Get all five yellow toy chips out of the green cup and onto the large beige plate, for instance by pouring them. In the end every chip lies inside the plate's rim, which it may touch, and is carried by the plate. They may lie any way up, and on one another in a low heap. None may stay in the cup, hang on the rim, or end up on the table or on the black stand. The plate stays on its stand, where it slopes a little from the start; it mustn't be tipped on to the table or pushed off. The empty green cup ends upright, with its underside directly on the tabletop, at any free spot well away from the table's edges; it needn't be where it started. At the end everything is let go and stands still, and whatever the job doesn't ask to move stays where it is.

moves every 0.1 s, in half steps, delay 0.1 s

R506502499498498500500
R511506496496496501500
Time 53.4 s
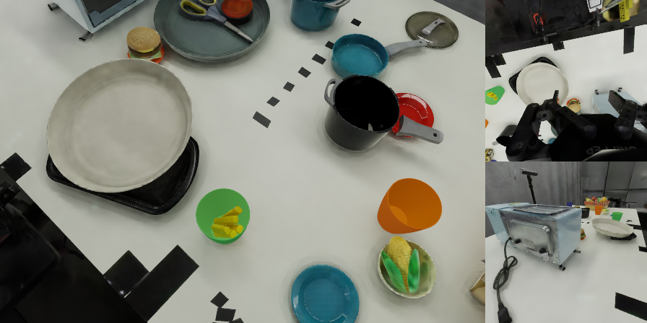C563 R404559334505599509437496577087e318472243

R540514485486484503500
R571522477475472505500
R613532464461456508500
R644540455450446515500
R663552449441440519500
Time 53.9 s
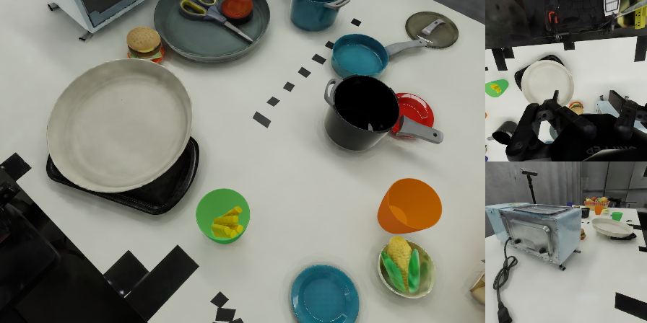C563 R412563331504600499427504568087e326468250

R673560449437436520500
R677568448435436520500
R677572450435434520500
R677572448435436520500
R677572448435436520500
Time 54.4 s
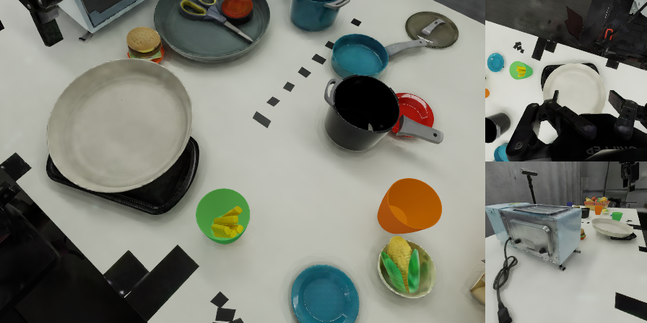C563 R440574321504593465406515530087e353461276

R677570448436436518500
R677570448436436518500
R667568450440440517500
R658568454444444516500
R632566458454456514500
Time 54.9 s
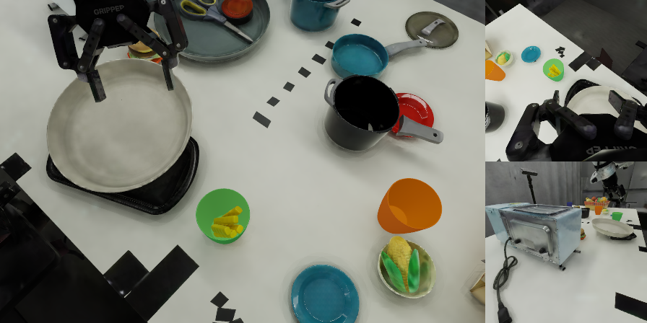C563 R470589311517575436402510485087e377469297

R610564460465464509500
R580560463479478507500
R559554461489486504500
R545546462494492501500
R539538461498494500500
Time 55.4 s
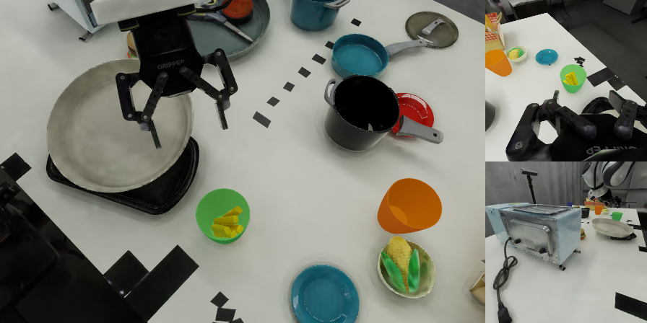C563 R484602303525563427405500468087e390480306

R530530469
R524522479
R520512488
R515504495
R514500499
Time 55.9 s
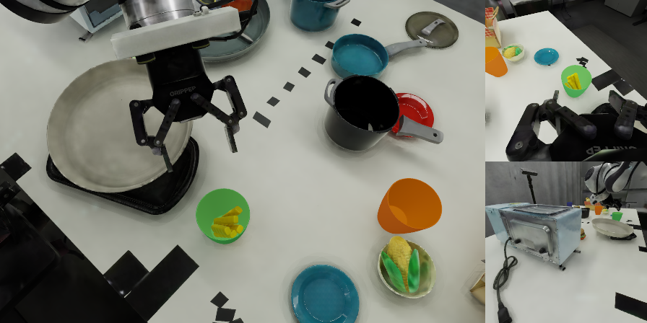C563 R487607298525563426406499467087e393483307

R514498499
R514498499
R514498499
R512498498
R507500496
R503500497
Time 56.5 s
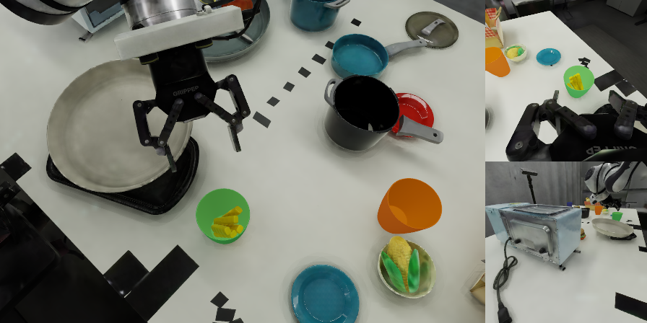C563 R488607298526563427406500466087e394483307

hold
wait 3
R501506496
R502512491
R508532472
R513550454
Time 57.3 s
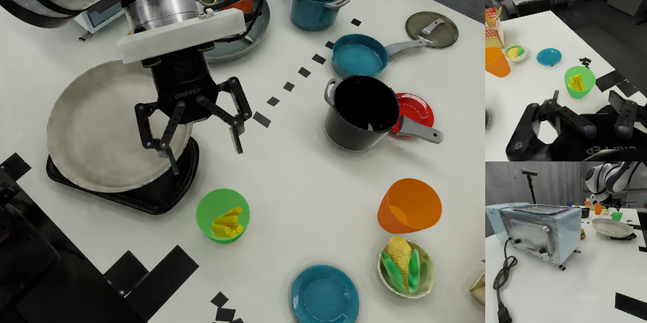C563 R489608298527563427406500465087e394484307

R518564439
R518574433
R517570437
R517564445
R516548462
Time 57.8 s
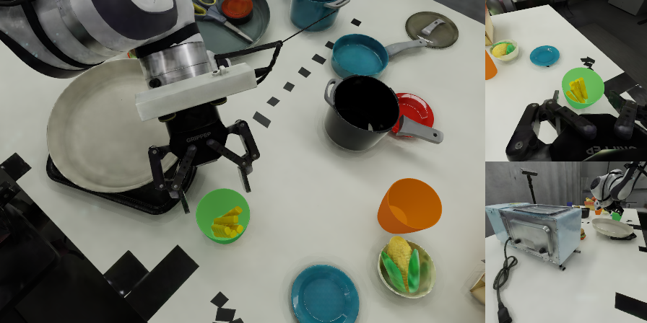C563 R492619286526563427406499465087e400489306

R517536474
R513520485
R509510494
R507508494
R507508492
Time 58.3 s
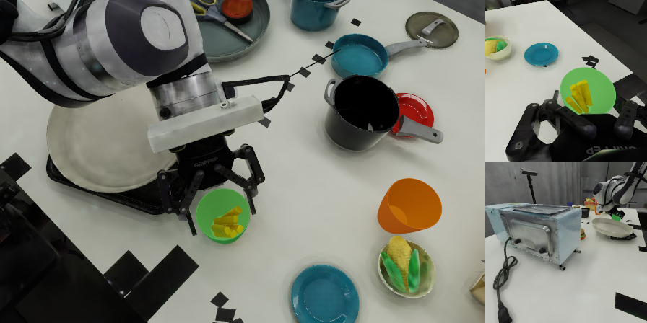C563 R494625282526563427406498465087e404493307

R505506493502500498460
R503504495502502498460
R502502498502502498460
R502500500502502498460
R500500500502502498460
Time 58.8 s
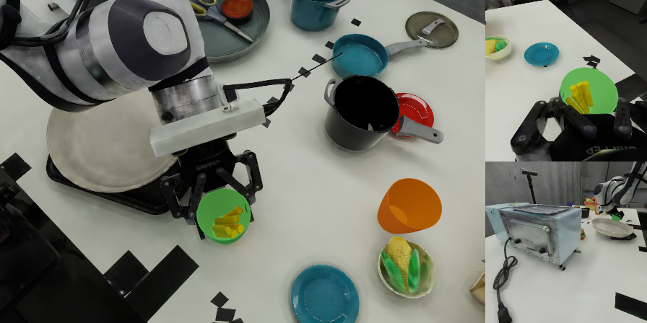C563 R495626281526563427406499465072e404493306

R500500498500502498460
R500500498500502498460
hold
hold
hold
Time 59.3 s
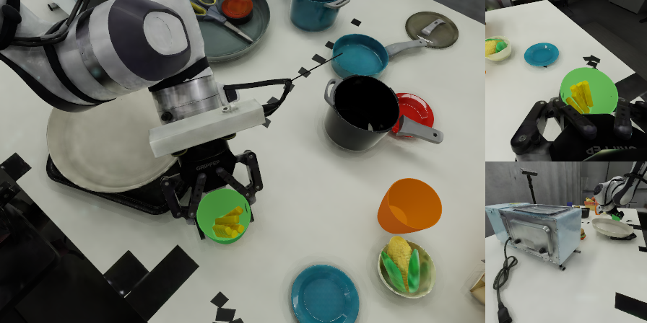C563 R495626281526563427406500466072e404493306

hold
R498490502
R497480507
R497446507
R497414505
R493384504
R488366501
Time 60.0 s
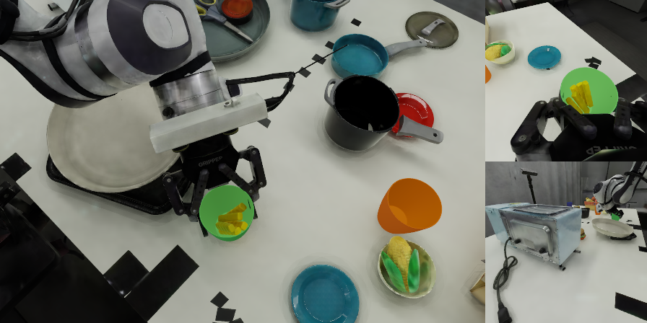C563 R497622282528563427406502466072e403492306

R477386499499498506490
R467416499500500508490
R461450498500500510490
R458472497498502511490
R461482498498502511490
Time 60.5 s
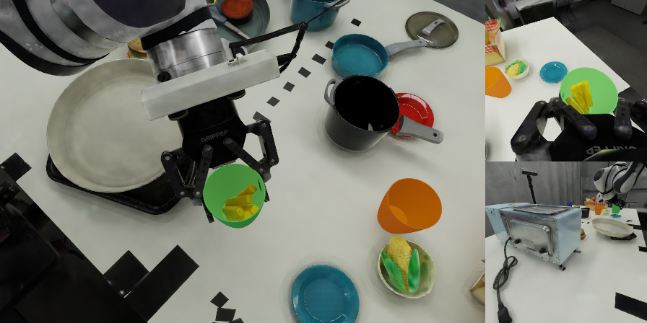C563 R499607282530562428406504465072e398484302

R465486499498502511490
R467484501498502509490
R467482501498502509490
R472484502500500508490
R480486502
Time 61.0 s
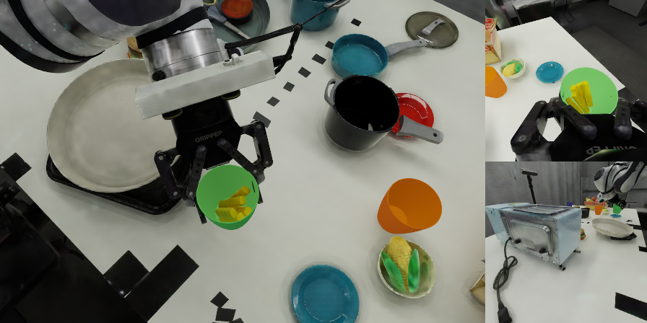C563 R496607282528562427406501466072e397483302

R488490501
R496496499
hold
R502504500
R504504499
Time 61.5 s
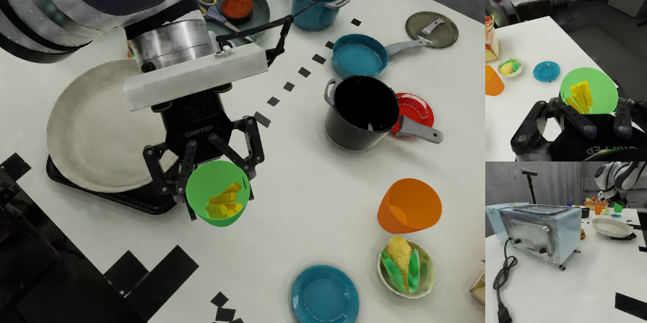C563 R494604282526563427406499465072e395481301

R504504501
R506504501
R506504501
R506504501
R506504501
R506504501
R506504501
R506504501
R506504501
R506504501
R506502501
R504502501
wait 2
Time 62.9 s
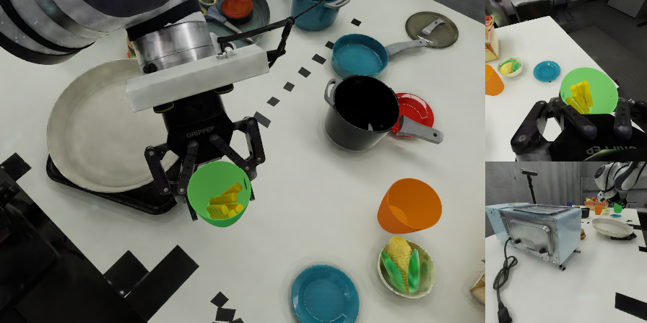C563 R494605282526563427406499465072e395481301

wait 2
R497498503
R491496508
R471494527
R450490543
R415486569506500507490
R384480588511500514490
R358474602522496528490
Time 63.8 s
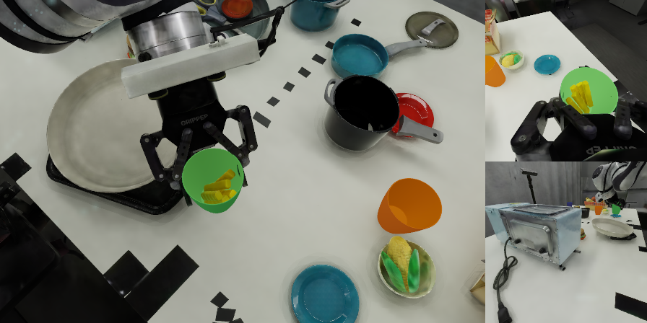C563 R490607289526565429407498465072e393480302

R344468605531492540490
R338466602542488552490
R335466598547486559490
R336472596550484563490
R340478595553482564490
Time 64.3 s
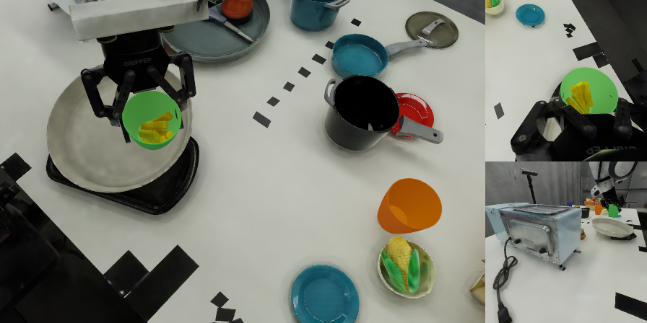C563 R465605313507585447410482459072e384473298

R351486587554480564490
R362490580554480564490
R384492561554482564490
R403494545554482564490
R430496527554482564490
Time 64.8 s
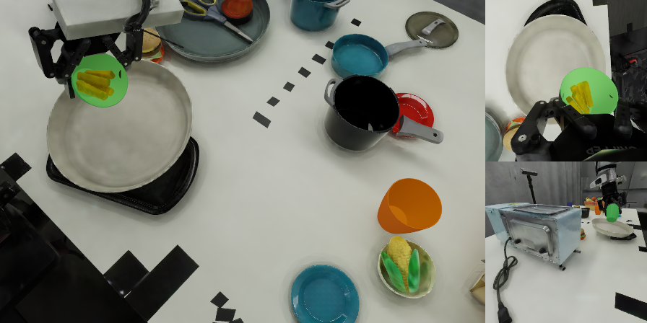C563 R441605331473594479426465442072e379470294

R454498516554482564490
R474504512554482564490
R486512509554484564490
R492516510552484561490
R496520509549484559490
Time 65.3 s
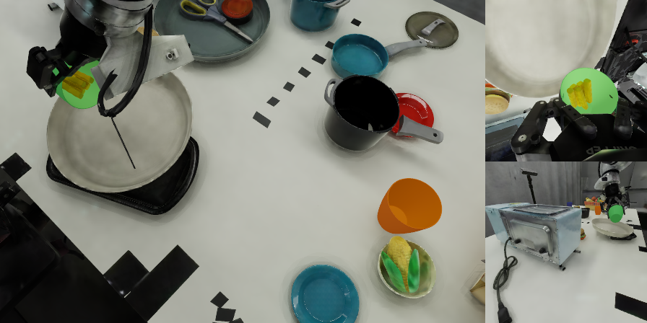C563 R433604333439579505446463424072e389474292

R498518511546486554490
R500514510543486548490
R502508510537488541490
R502500508532490536490
R503492505527492529490
